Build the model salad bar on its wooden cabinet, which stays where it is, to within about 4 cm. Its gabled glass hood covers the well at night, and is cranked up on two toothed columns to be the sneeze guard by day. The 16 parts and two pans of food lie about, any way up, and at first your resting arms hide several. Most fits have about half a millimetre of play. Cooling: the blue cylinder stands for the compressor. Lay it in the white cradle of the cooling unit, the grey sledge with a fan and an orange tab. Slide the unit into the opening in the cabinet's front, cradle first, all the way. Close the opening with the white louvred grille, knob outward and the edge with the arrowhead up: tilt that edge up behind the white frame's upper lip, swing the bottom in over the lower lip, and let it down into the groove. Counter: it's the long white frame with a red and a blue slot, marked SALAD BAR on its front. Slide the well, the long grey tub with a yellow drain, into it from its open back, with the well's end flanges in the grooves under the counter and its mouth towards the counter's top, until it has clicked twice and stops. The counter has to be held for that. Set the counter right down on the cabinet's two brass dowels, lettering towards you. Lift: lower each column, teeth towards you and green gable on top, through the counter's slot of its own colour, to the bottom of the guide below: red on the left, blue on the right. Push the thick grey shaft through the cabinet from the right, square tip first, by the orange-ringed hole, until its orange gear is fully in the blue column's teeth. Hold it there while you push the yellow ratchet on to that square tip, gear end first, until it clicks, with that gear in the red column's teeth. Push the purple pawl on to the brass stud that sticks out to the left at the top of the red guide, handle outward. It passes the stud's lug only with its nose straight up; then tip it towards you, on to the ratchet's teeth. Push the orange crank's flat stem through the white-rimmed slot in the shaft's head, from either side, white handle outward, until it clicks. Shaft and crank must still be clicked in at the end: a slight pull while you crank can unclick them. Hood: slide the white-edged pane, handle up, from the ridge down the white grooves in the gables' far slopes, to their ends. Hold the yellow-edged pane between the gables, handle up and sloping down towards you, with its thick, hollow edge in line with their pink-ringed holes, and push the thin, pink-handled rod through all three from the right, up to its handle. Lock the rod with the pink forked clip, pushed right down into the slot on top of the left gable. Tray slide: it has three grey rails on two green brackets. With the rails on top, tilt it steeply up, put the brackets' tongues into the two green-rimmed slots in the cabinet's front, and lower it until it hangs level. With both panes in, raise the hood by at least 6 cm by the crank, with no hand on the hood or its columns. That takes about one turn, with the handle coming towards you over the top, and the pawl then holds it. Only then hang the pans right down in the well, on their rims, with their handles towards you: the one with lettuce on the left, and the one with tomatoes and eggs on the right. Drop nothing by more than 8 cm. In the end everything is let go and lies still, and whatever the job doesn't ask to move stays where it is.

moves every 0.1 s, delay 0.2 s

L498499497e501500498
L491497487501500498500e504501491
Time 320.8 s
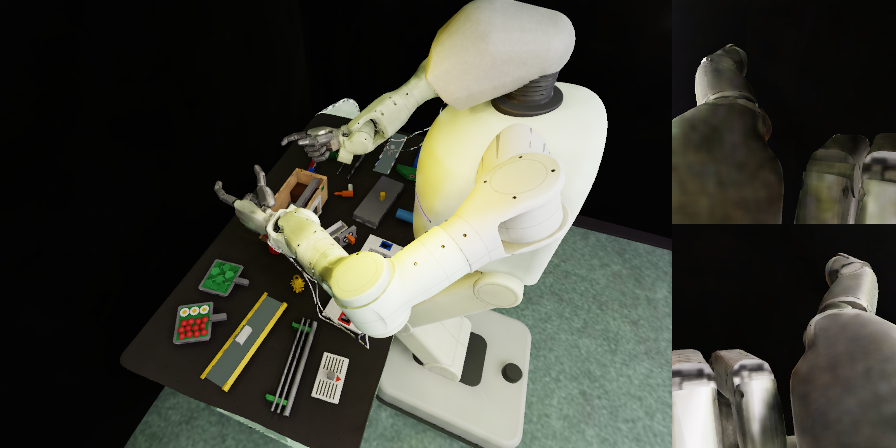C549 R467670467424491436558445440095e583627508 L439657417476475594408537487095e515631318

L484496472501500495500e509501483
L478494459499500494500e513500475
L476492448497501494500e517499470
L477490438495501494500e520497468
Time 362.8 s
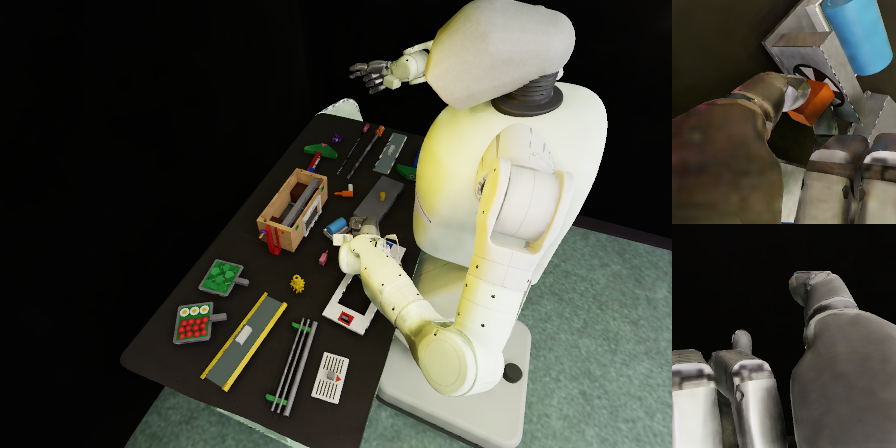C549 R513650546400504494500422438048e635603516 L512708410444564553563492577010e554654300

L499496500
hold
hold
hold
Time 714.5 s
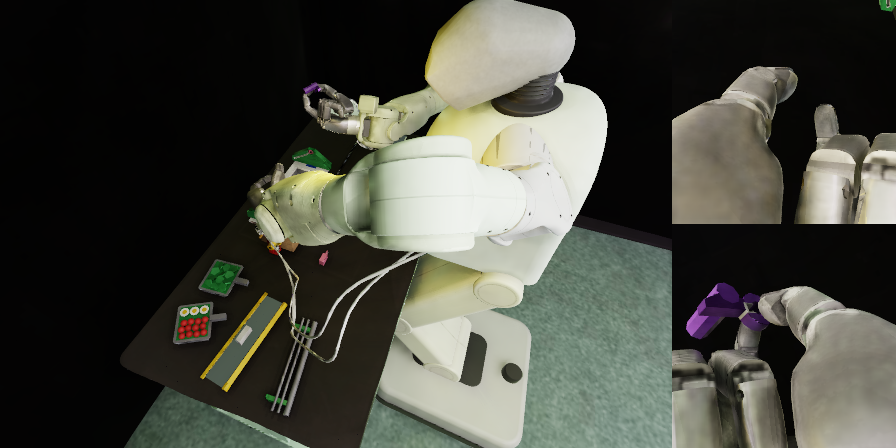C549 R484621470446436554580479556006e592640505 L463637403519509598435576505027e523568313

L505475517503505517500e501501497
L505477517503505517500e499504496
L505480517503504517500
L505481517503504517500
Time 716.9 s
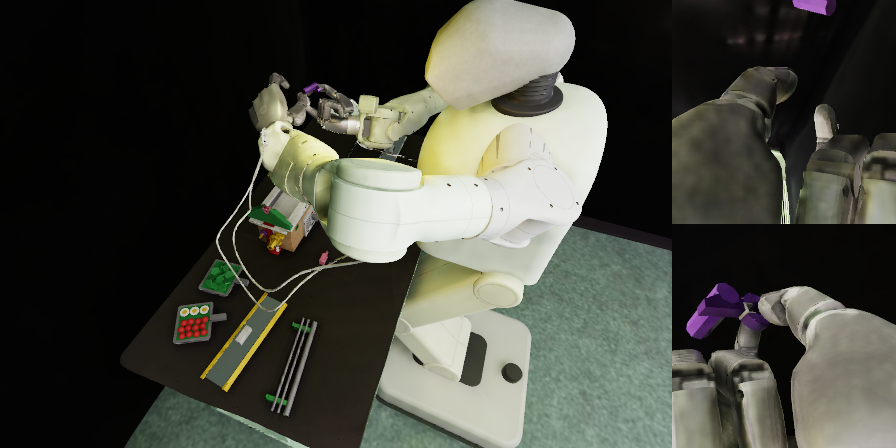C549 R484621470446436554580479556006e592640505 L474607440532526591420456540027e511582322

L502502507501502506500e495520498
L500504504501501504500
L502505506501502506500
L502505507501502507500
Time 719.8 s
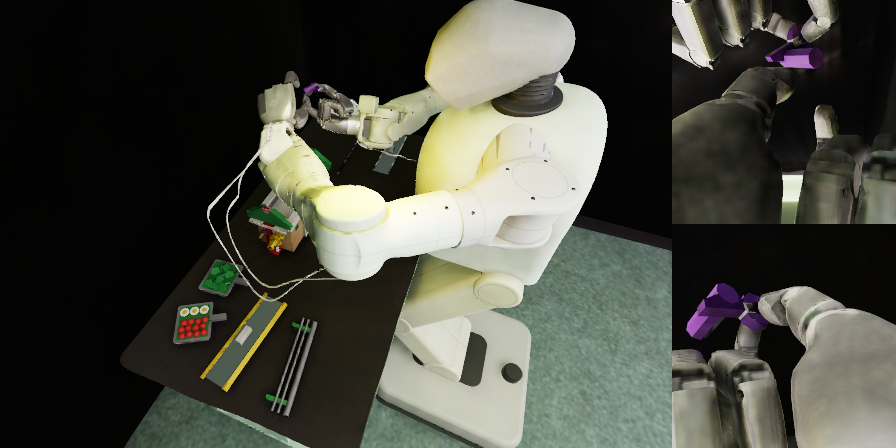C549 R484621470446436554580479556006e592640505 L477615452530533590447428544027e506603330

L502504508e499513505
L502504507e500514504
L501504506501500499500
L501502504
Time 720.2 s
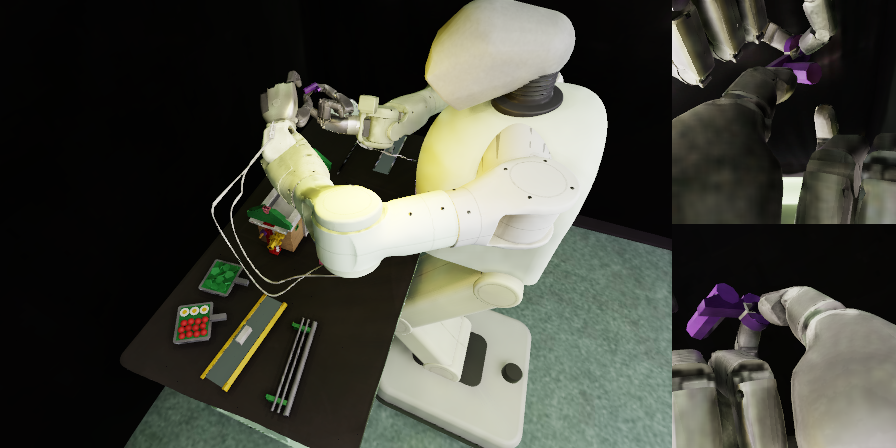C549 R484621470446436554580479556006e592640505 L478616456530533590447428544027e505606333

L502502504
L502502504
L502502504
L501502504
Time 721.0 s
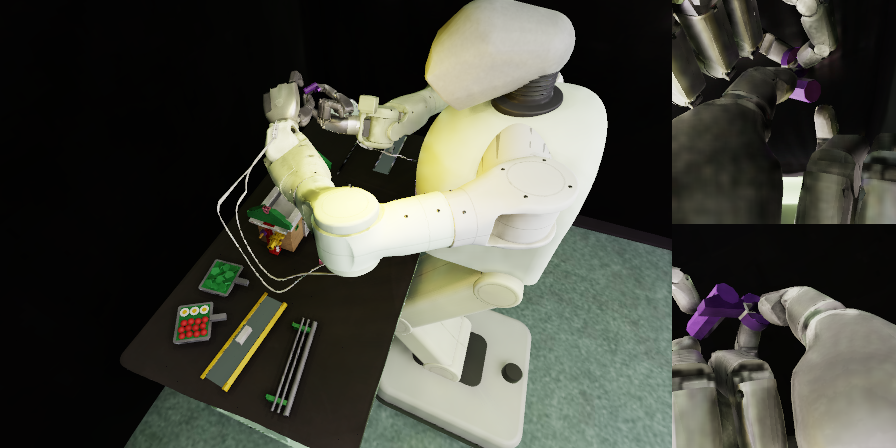C549 R484621470446436554580479556006e592640505 L479618459530532590446428543027e505610335

L501502503
L502502504
L502501504
L501501503
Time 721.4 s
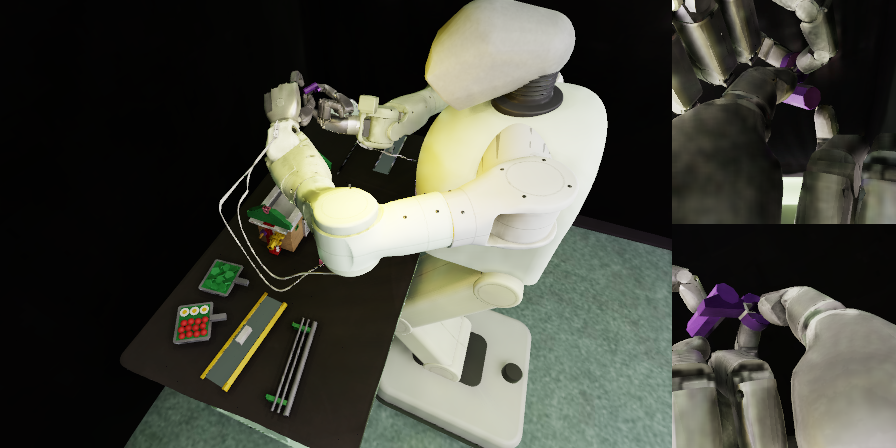C549 R484621470446436554580479556006e592640505 L479618460530532590446428543027e505611336

L502500502500500500490e501508500
L503499502500500500490e501508499
L501500501500500500478
L500500501500500500484
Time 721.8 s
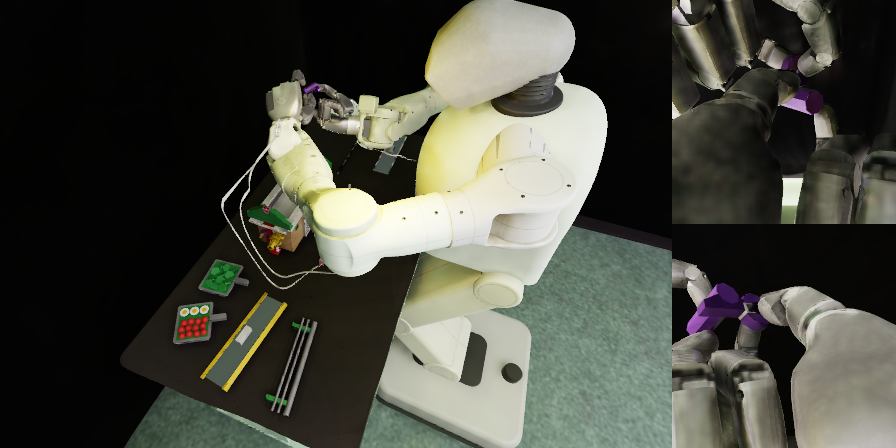C549 R484621470446436554580479556006e592640505 L480618462530532590446428543020e505612337

L500500500500500500490
L500500500500500500490
L500500500500500500490
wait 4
R500500500499500500523
R500500500499500500523
R500500500500500500515
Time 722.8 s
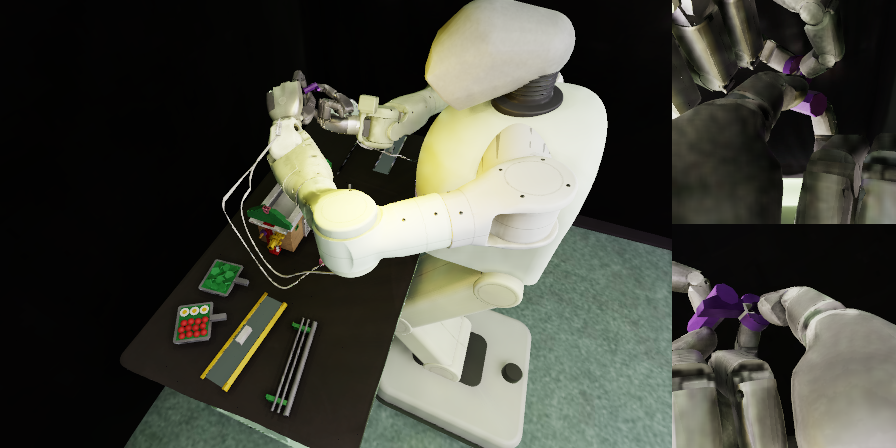C549 R484621470446436554580479556007e592640505 L480618462530532590447428544012e505613337

hold
hold
hold
hold
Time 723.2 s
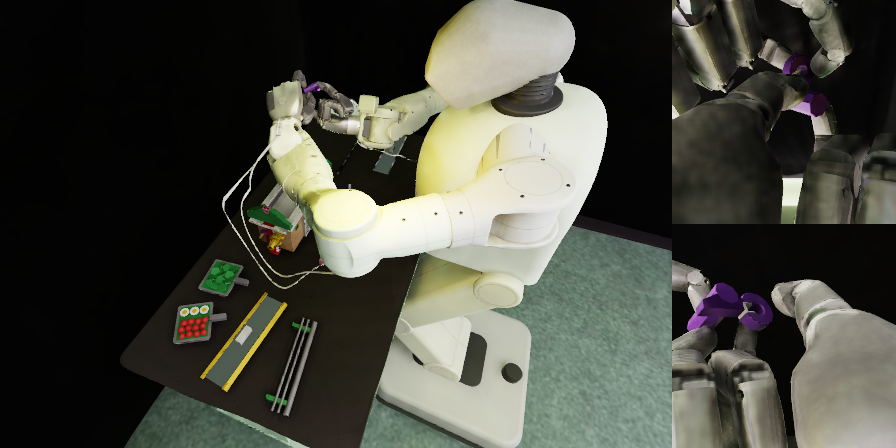C549 R484621470446436554580480556023e592641505 L480618462530532590447428544012e505613337

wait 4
R502503498
R505506496
R505507495e507515491
R504506495e507516491
R504505495
R504505496
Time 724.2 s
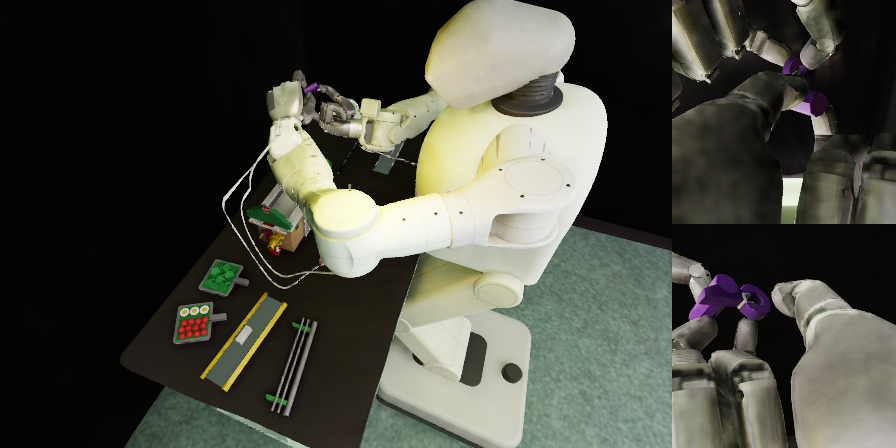C549 R486623469446436554580480556023e594644503 L480618462530532590447428544012e505613337

R503504497
R502503497e507515490
R503503497e509518487
R503505497
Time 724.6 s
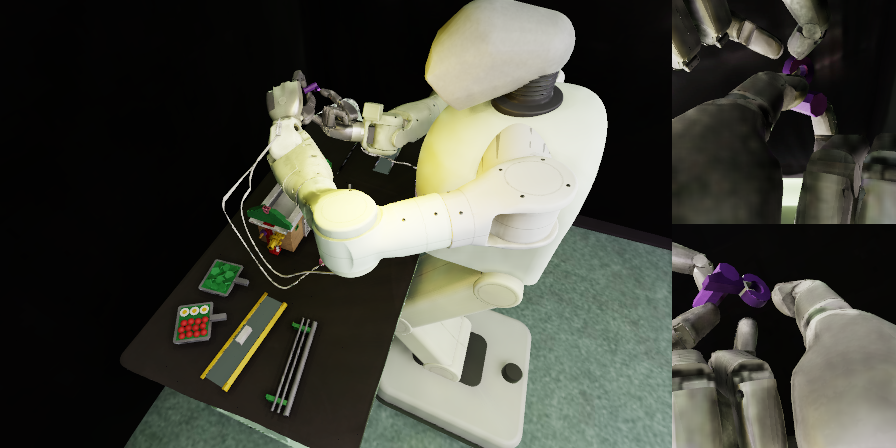C549 R487624467446436554580479556023e595646502 L480618462530532590447428544012e505613337

R502503497
R502502497
R502502498e508515487
R502502498e510518484
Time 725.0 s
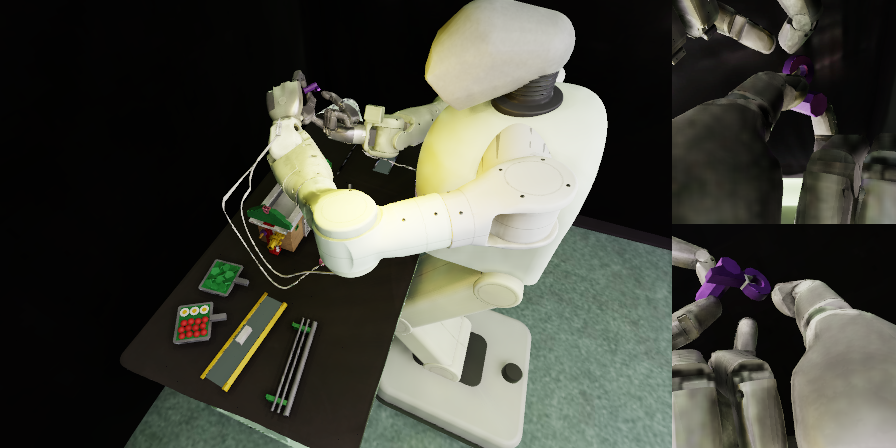C549 R488626466446436554580479556023e598651498 L480618462530532590447428544012e505613337

R502504498
R502503498
R502502498e506511488
R502502498e508514484
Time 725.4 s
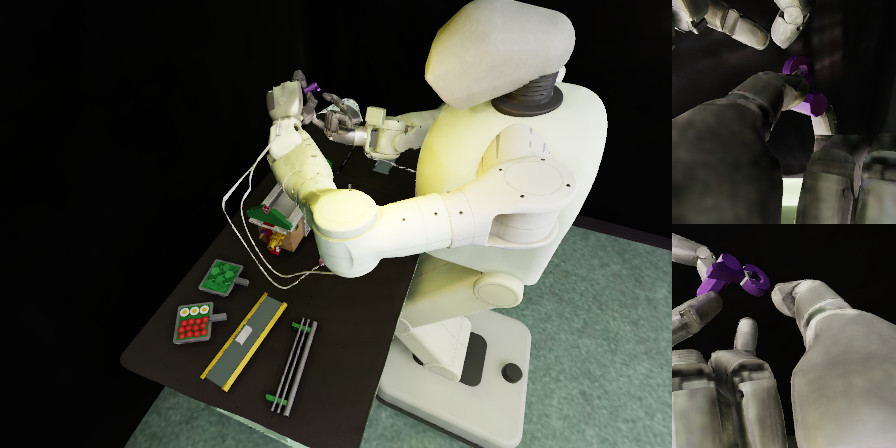C549 R489627466446436554580479556023e601655494 L480618462530532590447428544012e505613337

R501503497
R501503497
R502503498e507510487
R502502499e508513483
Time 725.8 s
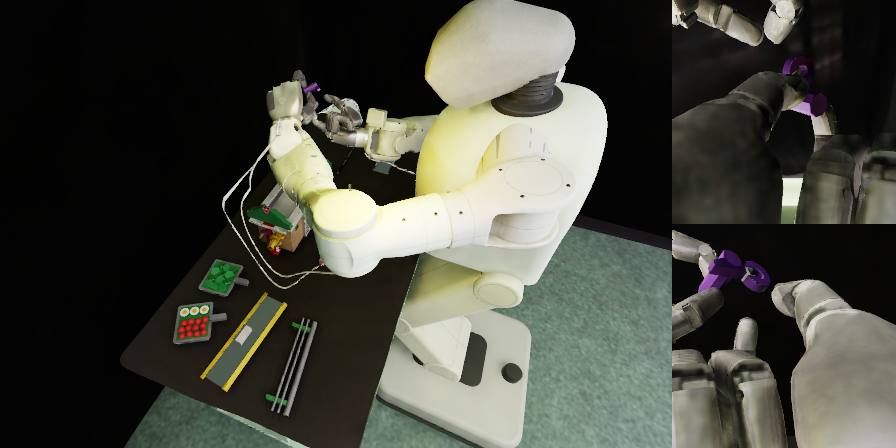C549 R490627465446436554580479556023e603659490 L480618462530532590447428544012e505613337

hold
hold
hold
hold
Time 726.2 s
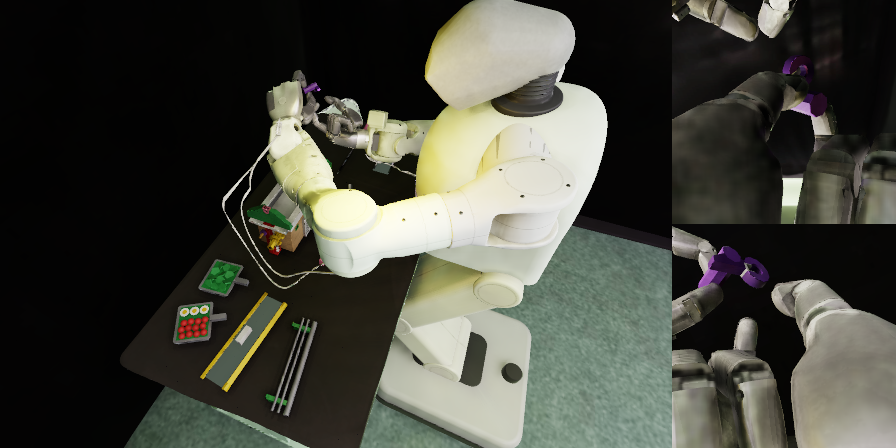C549 R490628465446436554580479556023e606662487 L480618462530532590447428544012e505613337

R500502505500501500500e502501499
R501508519501504499500e509502498
R505516538503506498500e519503498
R510524554504508496500e529502498
R516531566505510494500e534500497
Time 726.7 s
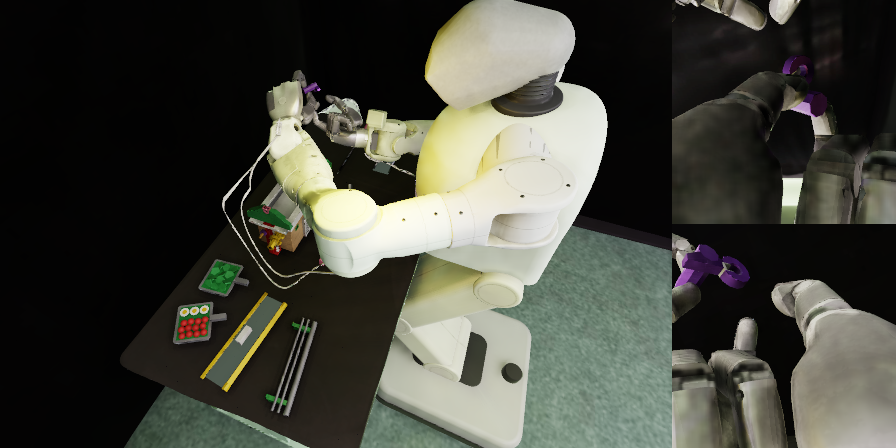C549 R491630471447435555582478553023e609662486 L480618462530532590447428544012e505613337

R524534572507511492500e538498496
R532535574508510491500e540495496
R538534572508509490500e539493496
R540529565508509490500e535491497
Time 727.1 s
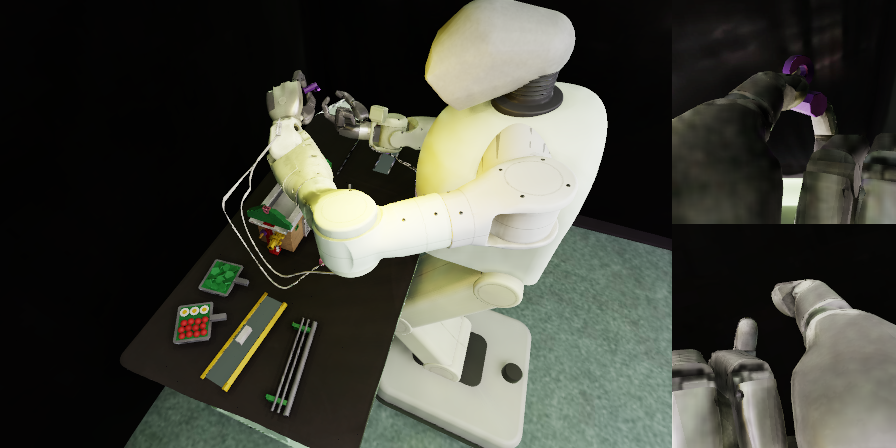C549 R499643499450435557586466538023e623662485 L480618462530532590447428544012e505613337

R537524554507507491500e529490498
R531516540505504492500e522492498
R519509523503502495500e514495499
R507504508e504498500
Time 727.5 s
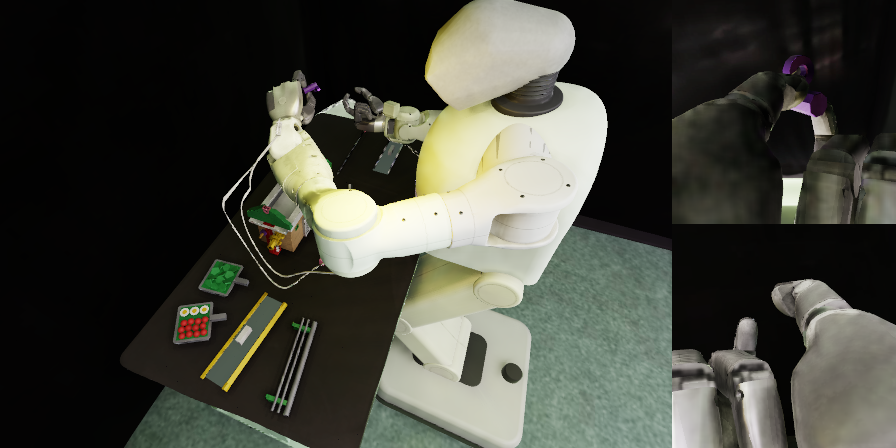C549 R515654525447436556584451524023e636659484 L480618462530532590447428544012e505613337

R501500502
hold
hold
hold
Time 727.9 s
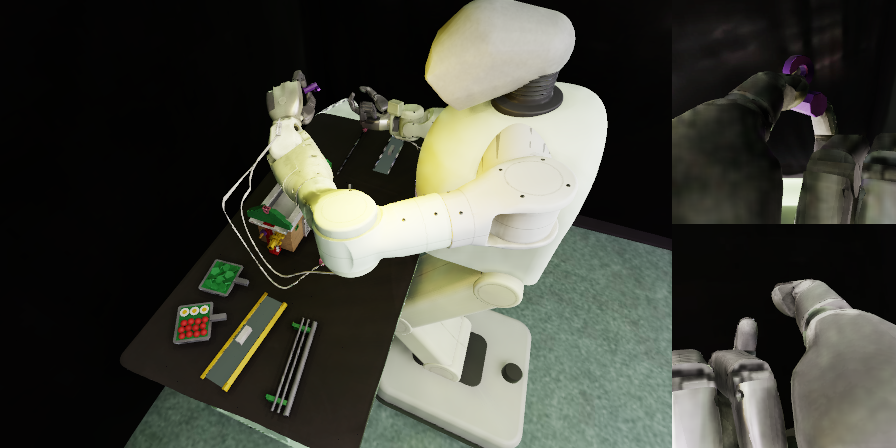C549 R518656529446437555583448522023e639658483 L480618462530532590447428544012e505613337

hold
L496501499499499499491e500500499
L486506494496497497491e501502496
L473513487493495495491e502505492
L461519480490492493491e503508489
L453526472487490490491e504510486
L448532462485489488491e505511483
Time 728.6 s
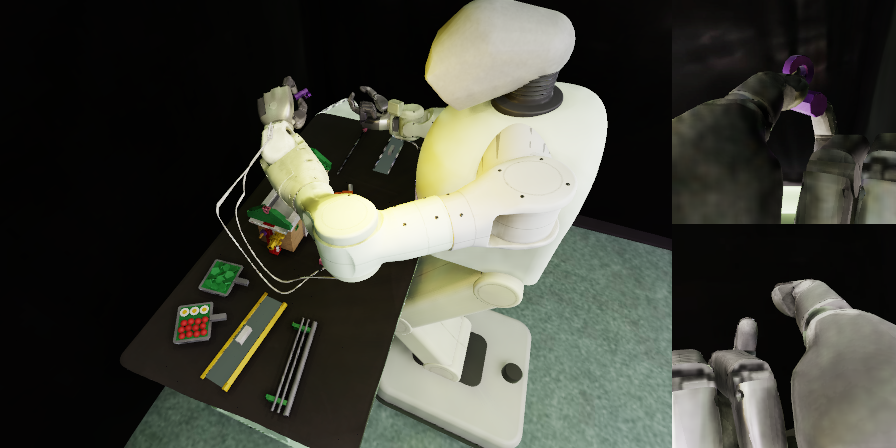C549 R518656529446436555583449522023e639658483 L472622458527537589440434546012e506614334

L446538453483487486491e506511482
L446542443482486484491e507511481
L451545435482486483491e508510480
L458546429482486482491e509509480
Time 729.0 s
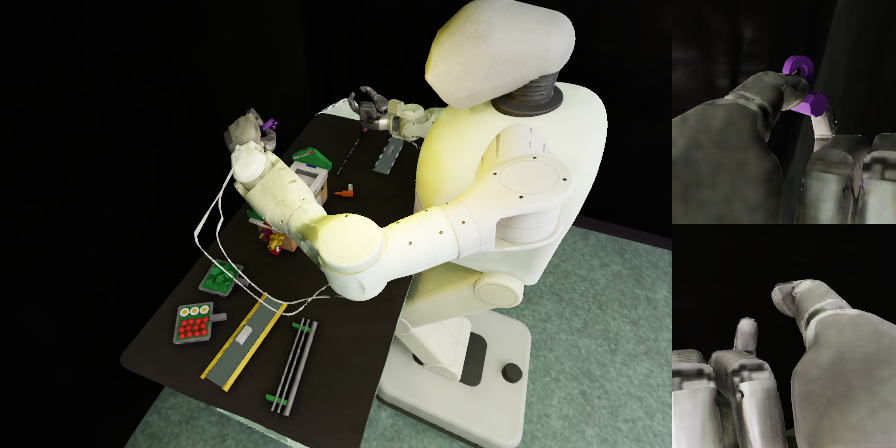C549 R518655529446436555583449522023e639658483 L450637440521553582422459547012e508619327

L466544427483487482491e509508481
L475540428485488483491e509507483
L484535434486489485491e508506484
L490528444489491487491e507504487
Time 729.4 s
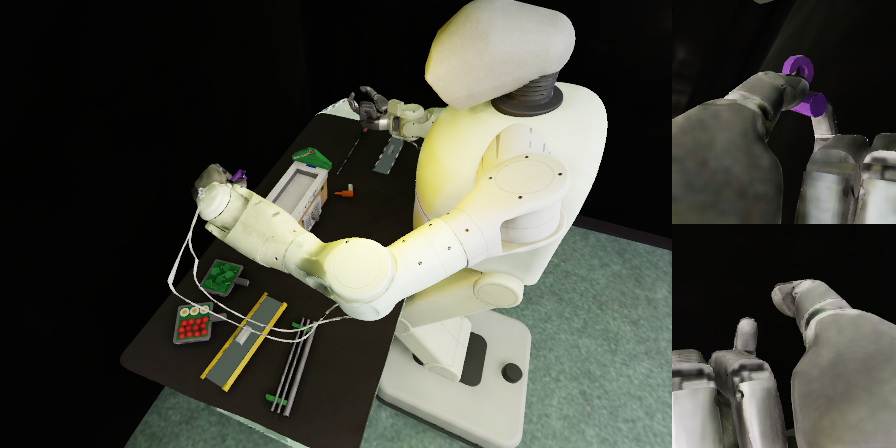C549 R518655529446436555583449522023e639658483 L433656410522568570407493536012e511623320

L495520458492494490491e505502491
L498512475495496494491e503501494
L499504491e501501498
hold
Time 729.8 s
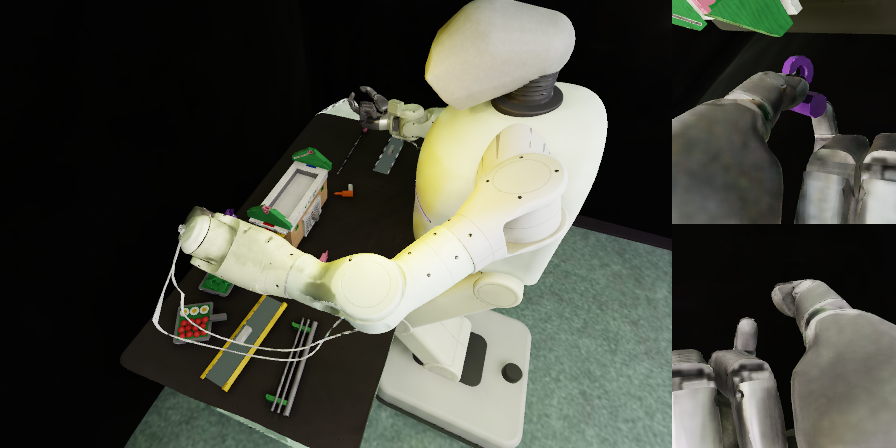C549 R518655529446436555583449522023e639658483 L430667389527573562404514524012e514624315

hold
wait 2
L510523499496504495491e499504506
L531562497487509484491e496512518
L537566497486510481491e496514521
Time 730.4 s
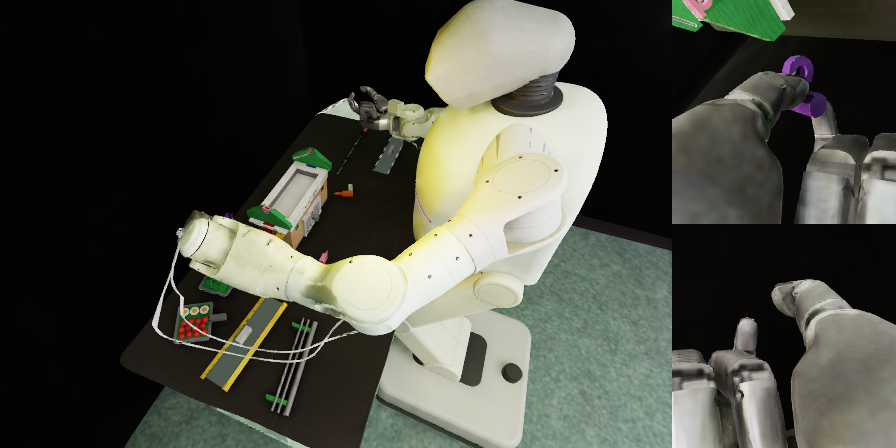C549 R518655529446436555583449522023e639658483 L430669387529574561404517524012e514625315

L519531499493505491491e498507511
L504505501
hold
hold
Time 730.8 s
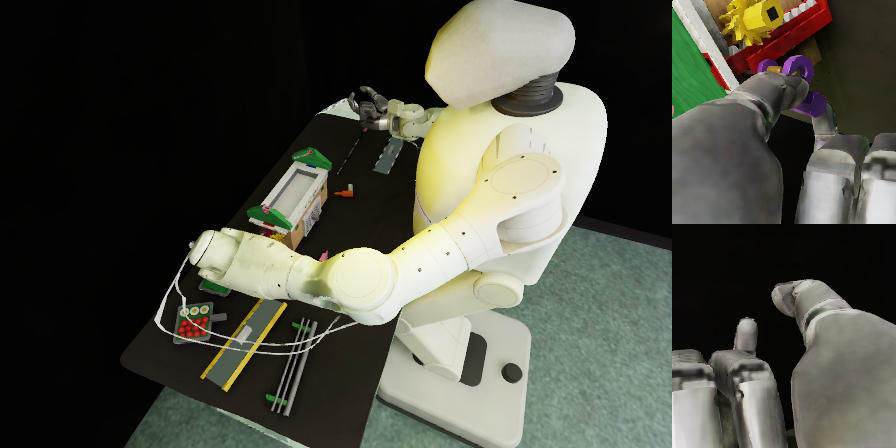C549 R518655529446436555583449522023e639658483 L440688386547575546412538529012e513628321

hold
L500500501
L501500503
L501500504
L501500503
L501500502
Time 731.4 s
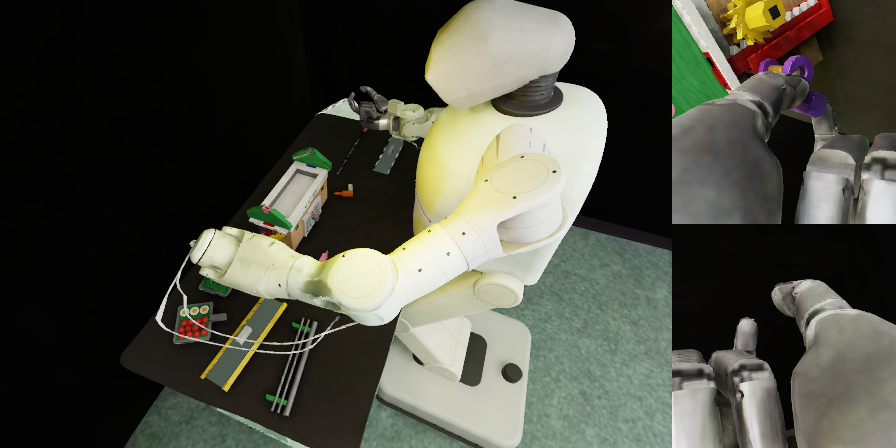C549 R518655529446436555583449522023e639658483 L440688387547575546412537529012e513629320

L501500502
L501500503501500500491
L502500504
L502500504
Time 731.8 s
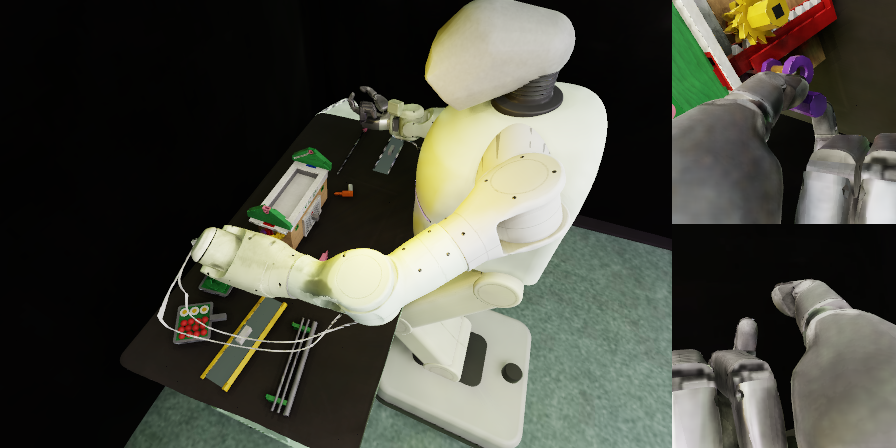C549 R518655529446436555583449522023e639658483 L441688388547575547412537529012e513629321

L501500502
hold
hold
hold
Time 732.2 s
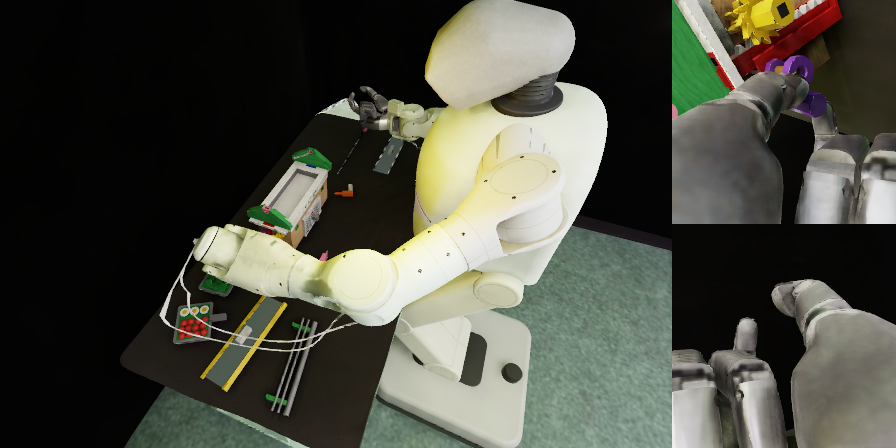C549 R518655529446436555583449522023e639658483 L442688389547575547412537529012e513629320

hold
L500500501500499499491
L501501503
L501501504
L501501504
L501500503
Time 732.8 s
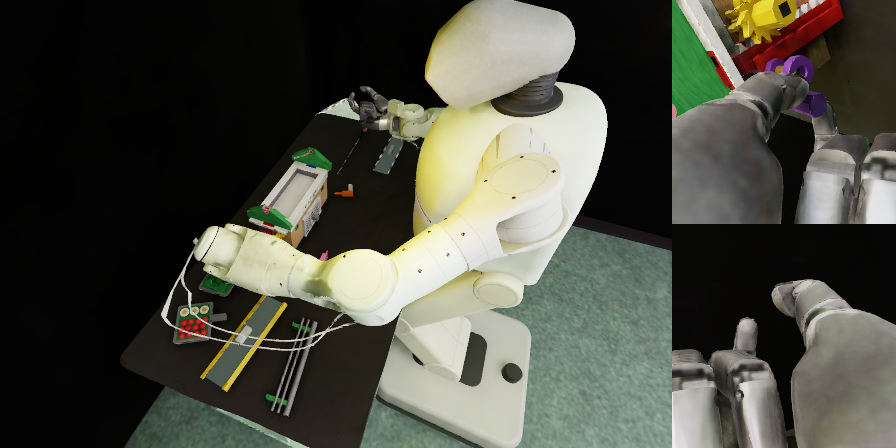C549 R518655529446436555583449522023e639658483 L442688390547574547412538528012e513629321

L502500503
L501500502
L501500502
L501500503
